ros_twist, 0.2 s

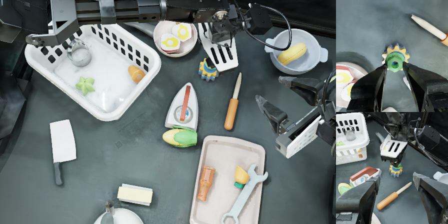R 128 -161 210, 59 72 -36, 78 -63 3, 49. L 243 -47 64, 7 -11 -99, -87 -50 -1, 23. Camera -117 -24 719, 30 7 -95, 24 -97 0

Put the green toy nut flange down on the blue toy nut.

right_twist: {linear: {x: 0.000, y: 0.000, z: 0.000}, angular: {x: 0.00, y: 0.00, z: 0.00}}
right_gripper: {position: 0.049}
left_twist: {linear: {x: 0.014, y: -0.001, z: 0.002}, angular: {x: -0.03, y: -0.01, z: 0.03}}
left_gripper: {position: 0.011}
